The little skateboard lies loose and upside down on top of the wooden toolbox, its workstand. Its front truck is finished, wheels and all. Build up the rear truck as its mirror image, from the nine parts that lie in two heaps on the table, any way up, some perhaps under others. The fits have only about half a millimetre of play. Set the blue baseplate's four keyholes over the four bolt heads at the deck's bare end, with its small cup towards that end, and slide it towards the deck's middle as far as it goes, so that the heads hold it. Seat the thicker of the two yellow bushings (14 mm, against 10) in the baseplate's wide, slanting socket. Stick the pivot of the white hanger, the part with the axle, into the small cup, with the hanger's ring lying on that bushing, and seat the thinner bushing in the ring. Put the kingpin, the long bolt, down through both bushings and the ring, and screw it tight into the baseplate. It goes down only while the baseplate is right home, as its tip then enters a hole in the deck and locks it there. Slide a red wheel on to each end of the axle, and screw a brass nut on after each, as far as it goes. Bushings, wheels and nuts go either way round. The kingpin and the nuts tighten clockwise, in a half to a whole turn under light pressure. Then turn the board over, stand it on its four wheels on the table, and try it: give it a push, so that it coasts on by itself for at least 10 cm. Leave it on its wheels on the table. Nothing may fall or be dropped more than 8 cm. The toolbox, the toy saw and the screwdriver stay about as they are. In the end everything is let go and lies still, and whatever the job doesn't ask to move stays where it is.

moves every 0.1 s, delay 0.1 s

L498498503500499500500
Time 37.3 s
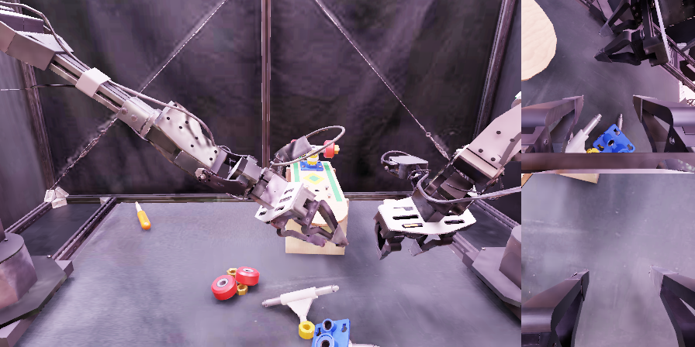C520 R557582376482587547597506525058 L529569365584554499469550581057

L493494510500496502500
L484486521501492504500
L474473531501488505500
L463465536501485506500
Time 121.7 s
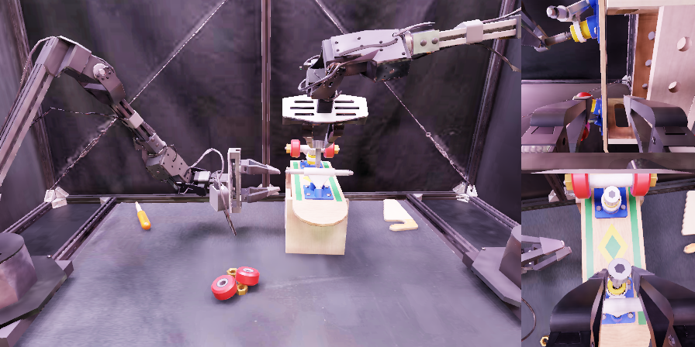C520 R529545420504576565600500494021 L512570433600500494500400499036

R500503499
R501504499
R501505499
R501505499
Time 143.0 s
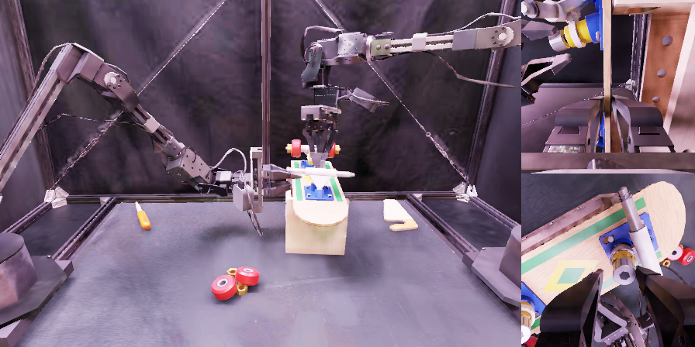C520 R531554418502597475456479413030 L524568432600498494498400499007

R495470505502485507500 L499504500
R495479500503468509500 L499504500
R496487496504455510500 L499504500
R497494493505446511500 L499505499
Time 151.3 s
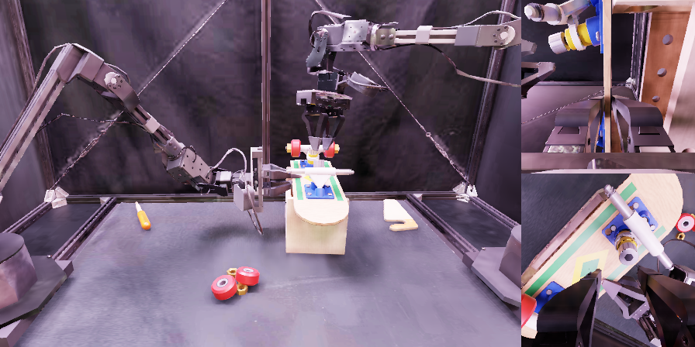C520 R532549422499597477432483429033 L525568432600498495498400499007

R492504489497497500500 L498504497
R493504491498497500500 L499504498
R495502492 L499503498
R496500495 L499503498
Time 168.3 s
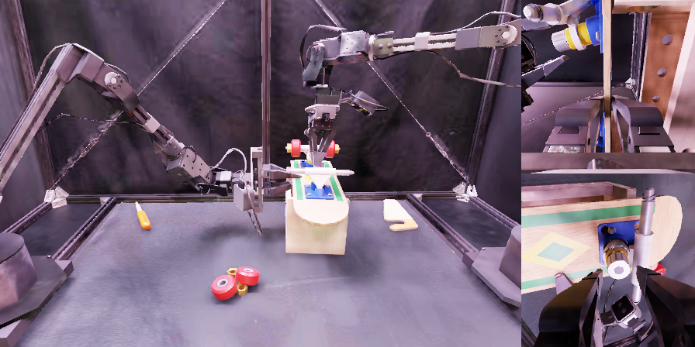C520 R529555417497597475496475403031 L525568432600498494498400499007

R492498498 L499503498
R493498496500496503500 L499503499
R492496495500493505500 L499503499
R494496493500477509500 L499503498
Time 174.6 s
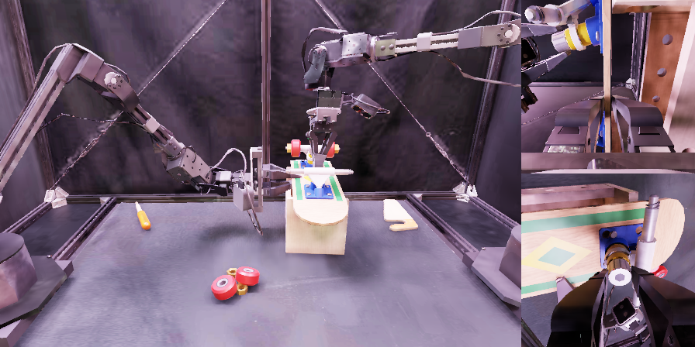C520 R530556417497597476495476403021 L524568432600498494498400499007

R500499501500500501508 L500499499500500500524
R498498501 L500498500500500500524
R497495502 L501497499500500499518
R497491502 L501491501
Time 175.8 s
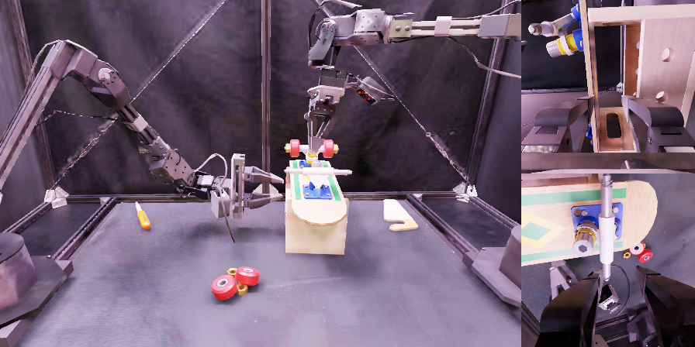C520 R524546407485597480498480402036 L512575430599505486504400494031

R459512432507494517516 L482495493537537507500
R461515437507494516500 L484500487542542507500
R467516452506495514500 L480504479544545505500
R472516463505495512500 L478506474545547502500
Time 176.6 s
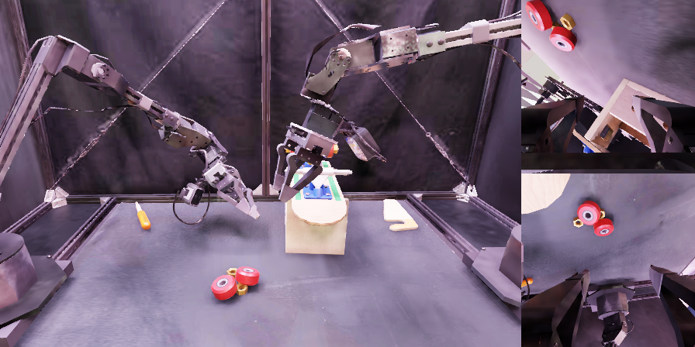C520 R507555377462592487509490401057 L495584414546564438466449421056

R494501495 L471494456541548490500
R495500495 L472494454540549489500
R495500496 L475495454539549488500
R495500495 L479496454538550487500
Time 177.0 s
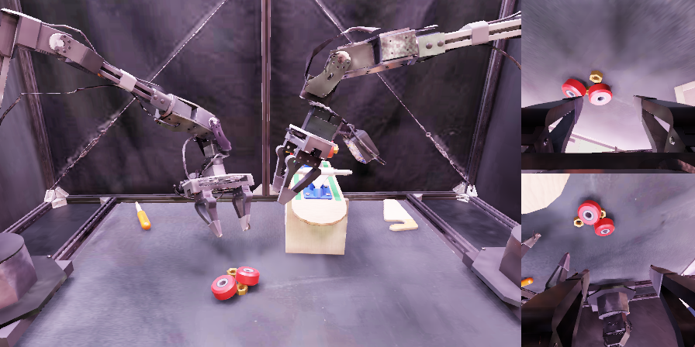C520 R506555377461591488509491401057 L485585397519589457419490443057

R496500496 L485499455537551486500
R496499497 L490500456536551485500
R497499499 L498502463534549485500
R498499499 L503504468531547486500
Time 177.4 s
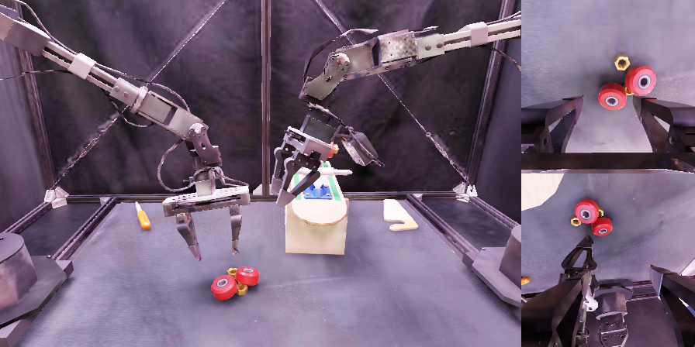C520 R506556376461591487511491401057 L480587380514599490401514503057

R498497500 L506503480523535489500
R499498500 L506502489515523492500
R499498500 L505498498508511495500
L504496501503505497500
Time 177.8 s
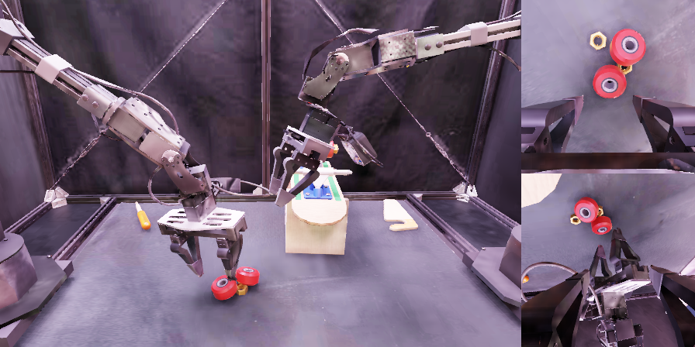C520 R505556376461591487511491401057 L481590372523597508412517545057

L503495501
L502495501
L503494501
L503494501
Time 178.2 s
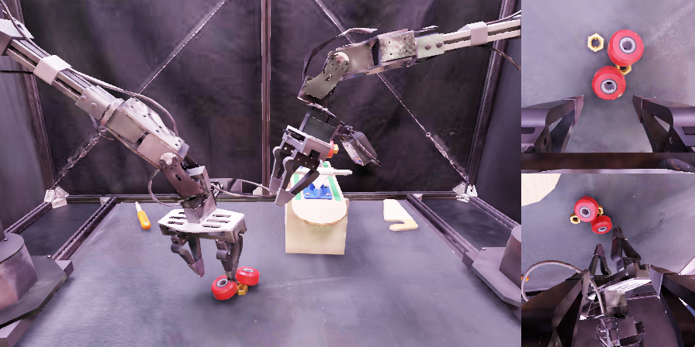C520 R505556376461591487511491401057 L482590372524597509414517547057

L502495501
L502496501
L502498501
hold
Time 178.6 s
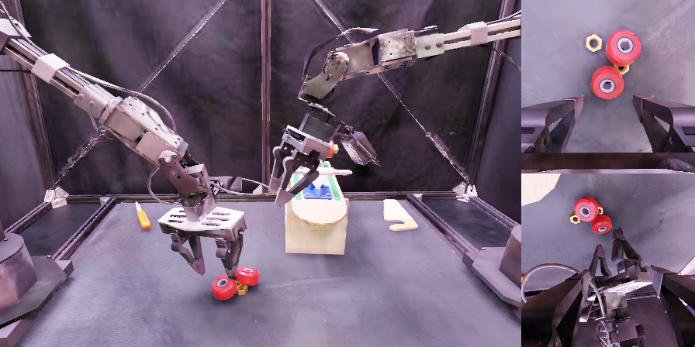C520 R505556376461591487511491401057 L482589372525596509414517548057

L501498501
hold
L501499501
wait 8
L501503502
L502506503501502500500
L504512504502503500500
L504518504502503501500
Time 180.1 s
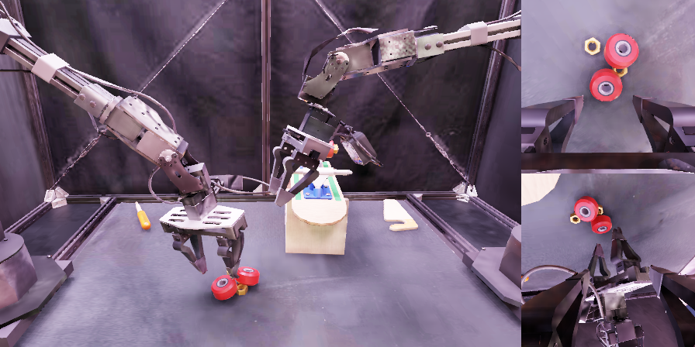C520 R505556376461591487511491401057 L483589372526596510415518549057

L505520503
L505520503
L504516502
L503511502
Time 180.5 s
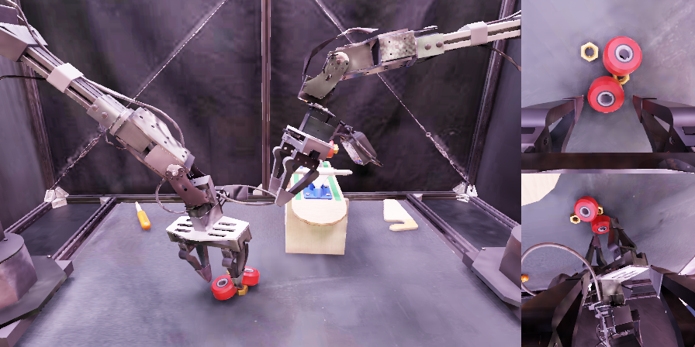C520 R505556376461591487511491401057 L484594373526596510416517551057

L501507501
L500505501
L500504500
L499504500
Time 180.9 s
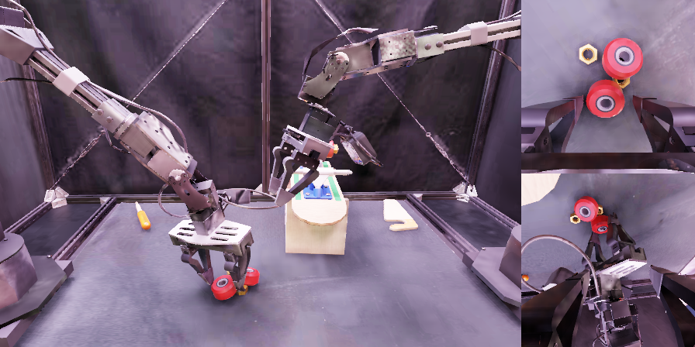C520 R505556376461591487511491401057 L485596374526596510416517551057

L499503500
L500502500
L500502500500500500460
L500502500500500500460
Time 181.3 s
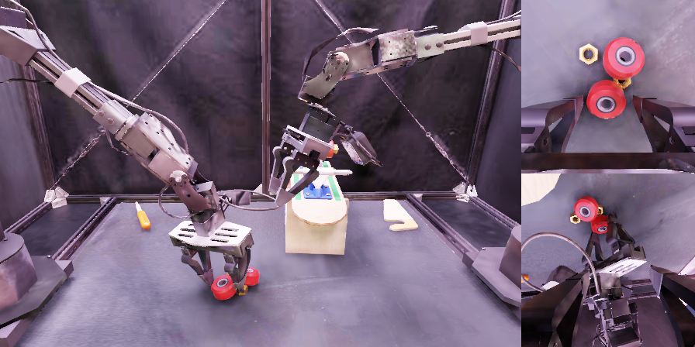C520 R505556376461591487511491401057 L485597374526596510416517551051

L499501500500500500460
L499501500500500500460
L499501500500500500460
L499500501500500500460
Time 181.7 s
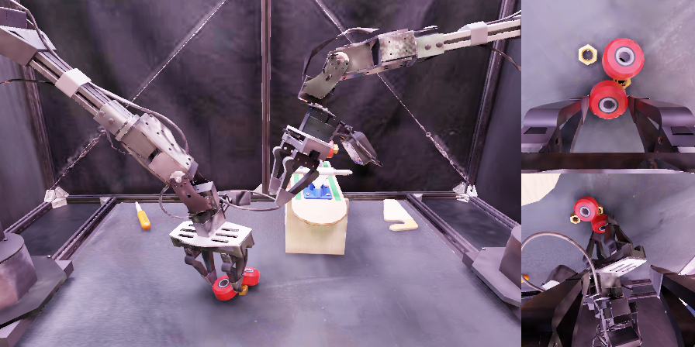C520 R505556376461591487511491401057 L485597374526596510416517551044

L499499500
L499498500
L498492500
L499486500
L500476500
L503466499
L503468499
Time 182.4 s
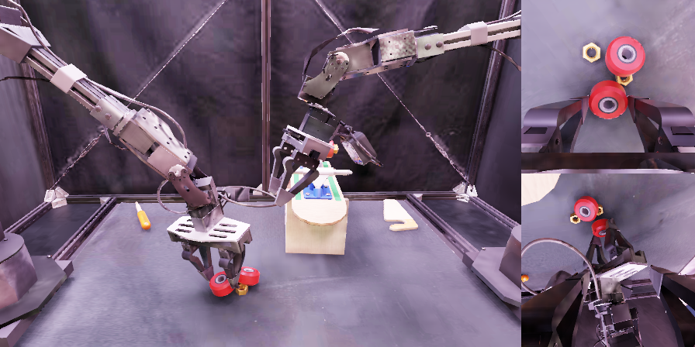C520 R505556376461591487511491401057 L484594374524597510416516551044

L503474499
L504483499
L504489499
L504492499
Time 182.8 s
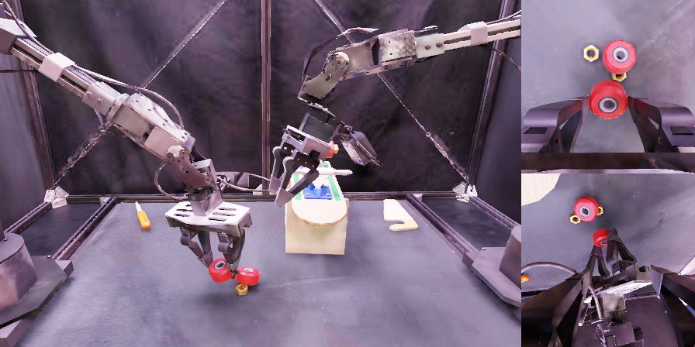C520 R505556376461591487511491401057 L484588374524597510415516551044

L503493499
L503493499
L503493499
L503494499
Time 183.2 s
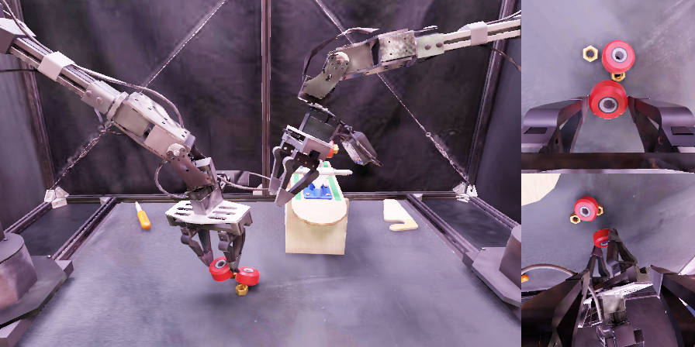C520 R505556376461591487511491401057 L484587374525596510416516551044

L502496499
L501498499
hold
hold
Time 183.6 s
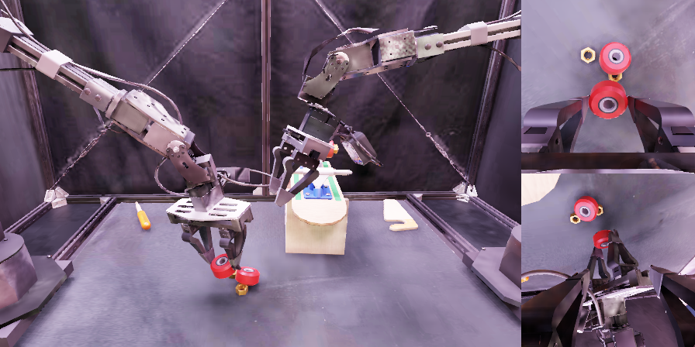C520 R505556376461591487511491401057 L485586374526596510416517551044

R503496496503494500500
R506492493506488501500
R513486482513473502500
R520482473518461503500
R524485465521452503500 L499499500496495500490
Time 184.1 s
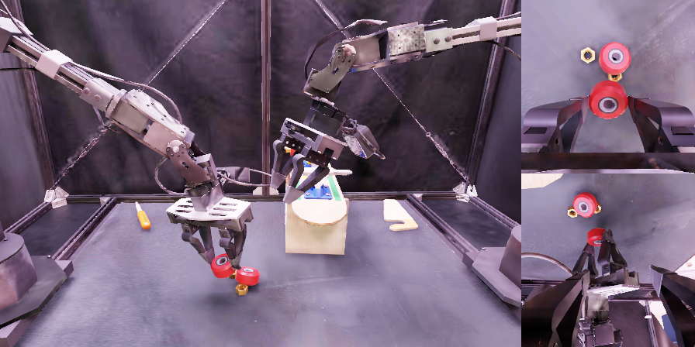C520 R508552373461591489533502406057 L485586374526596510416517551044

R527490463523448501500 L498496500493489501490
R523498466524445500500 L498490501485476503490
R519503470524445500500 L499486503477464505490
R512512478523445500500 L500483506471455508490
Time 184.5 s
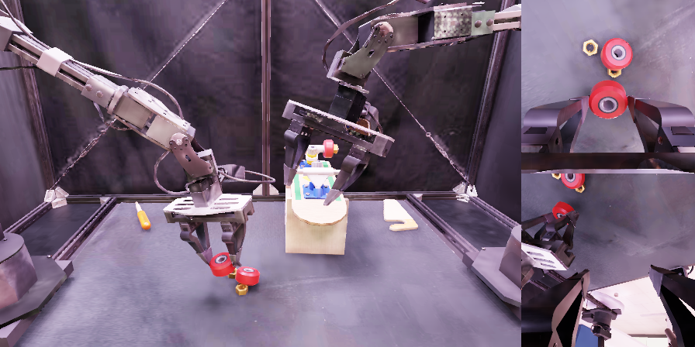C520 R515547360464593490582527450057 L485584373523597503408521533044

R508517483523445500500 L501480507468451509490
R501522489522444499500 L504478510466450510490
R495527493522444498500 L507478513465450511490
R489532501521445498500 L509478516464450512490
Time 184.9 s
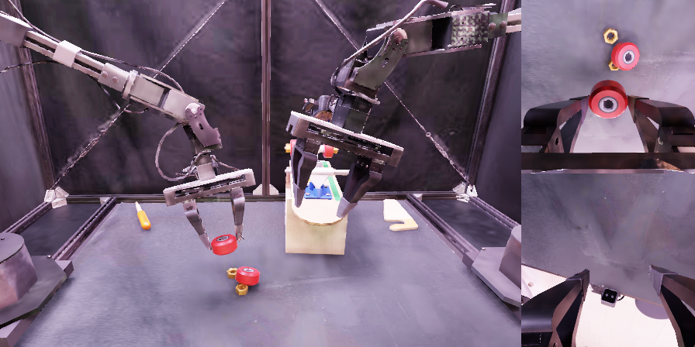C520 R518550353467594492593534515057 L485577376520596481404516477044

R485532506521445499500 L511477519464450513490
R480533511520445499500 L514476522463451513490
R478534515519445498500 L516476523462452513490
R475534521518445497500 L518476526460453512490
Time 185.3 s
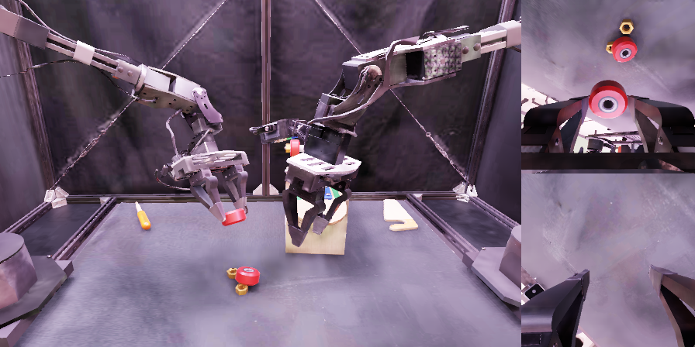C520 R514562354473596496549517585057 L489567385531583454442478421044

R474535526518445497500 L519477527459454512490
R474534531517446497500 L519479528457455512490
R474533531517445497500 L520480529456456511490
R475531533516445496500 L521483528455457509490
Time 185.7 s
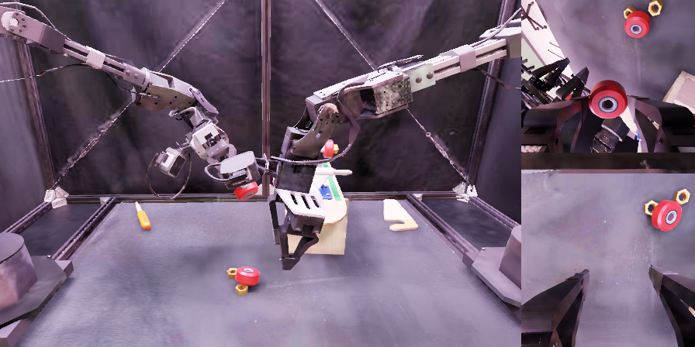C520 R506574361478598501479495598057 L494559395553562442494435424044

R476528534516445496500 L521485529454457508490
R480524534515446495500 L518492527451458506490
R483522533514446495500 L516496525449459505490
R487517530513449495500 L515502521448460502490
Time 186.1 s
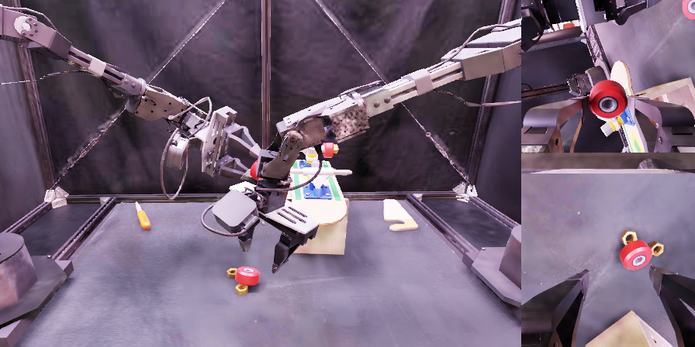C520 R499584373481598506419481555057 L501552405579536450526407474044

R491515526512452494500 L514506519447461500490
R494511519509465496500 L512512514449464498490
R497508514505477497500 L510515509452467496490
R498504508502490499500 L508515504464476496490
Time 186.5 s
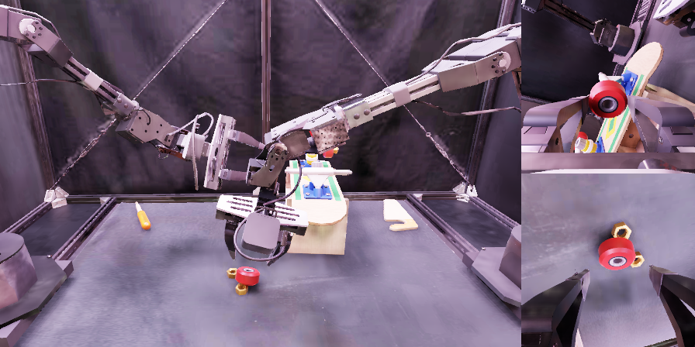C520 R496589380483598510401483501057 L505552411597510477518410539044

R499502506501497500500 L505514501474484497490
R499501503 L502512501485491499490
R499501503 L499509500491496500490
R499501503 L498508499495499501490
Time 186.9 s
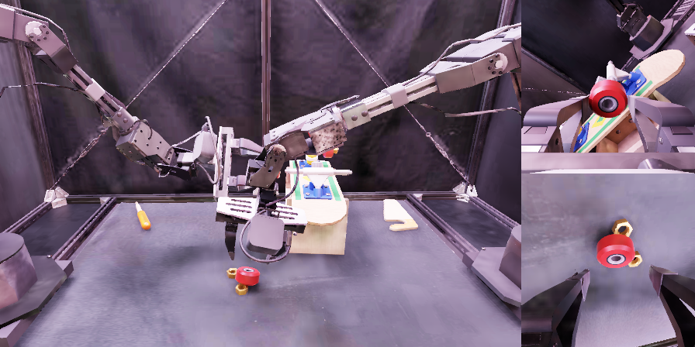C520 R495589381483598510402483494057 L508554412600501494505422562044

R500501502 L498508498496499501490
R500500503 L498508498496499501490
R499500502 L498508498496499501490
L499506498497500501490
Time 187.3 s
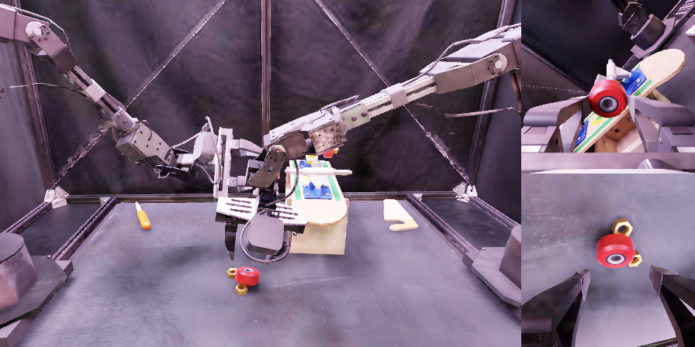C520 R495589382483598510402483494057 L508555412600501495504423563044

L500504498
L500502499
hold
hold
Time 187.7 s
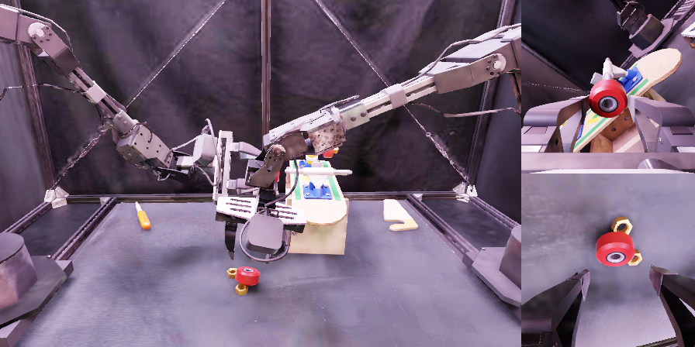C520 R495590382483598510402483495057 L507556412600502495505424565044

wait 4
R501504498
R501507497500500499500
R501513497
R500518498
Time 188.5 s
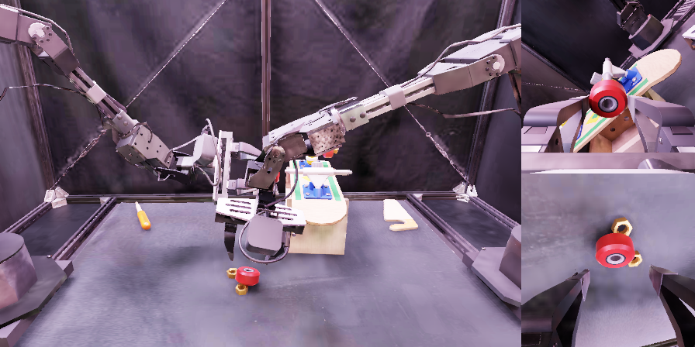C520 R495590382483598510402483495057 L507556412600502495505424565044

R499518501
R500517502
R501513502
R502509501
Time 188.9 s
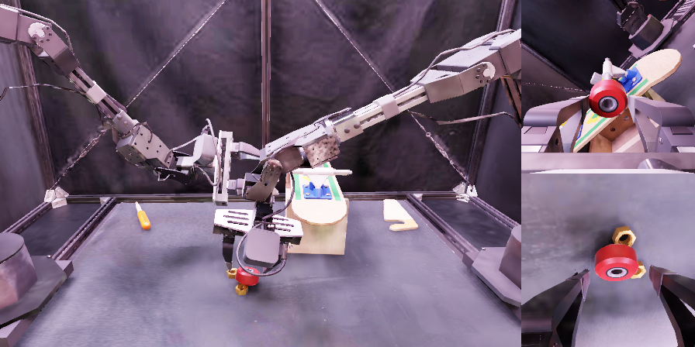C520 R494596382483598510402483494057 L507556412600502495505424565044

R502505501
R503504501
R503503501
R503503501
R503503501
R504503500
R502501501500501499460
